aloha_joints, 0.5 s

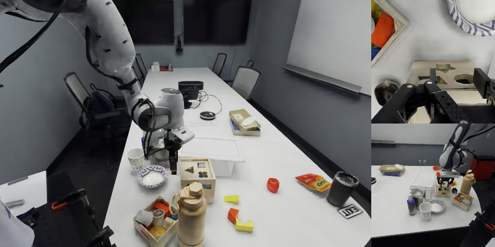R joints 9 34 -8 -127 15 160 28, 537 -15 141, 0 1 -100, 67 74 0, 53. Camera 156 -482 666, 62 64 -46, 72 -69 0
[0.149, 0.592, -0.147, -2.211, 0.257, 2.797, 0.496, 0.60]

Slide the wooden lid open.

[0.286, 0.227, -0.260, -2.378, 0.109, 2.607, 0.650, 1.00]
